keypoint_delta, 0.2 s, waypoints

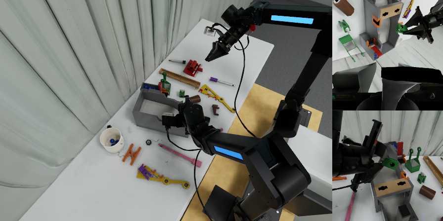R 173 592 606, -70 56 -44, -3 -64 -77, 44. L 51 695 433, -30 48 82, 2 87 -50, 26. Camera 874, -1 86 52, 100 1 0

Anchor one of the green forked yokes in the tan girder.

R499498501497493494499499502 L481483564585432549571476515
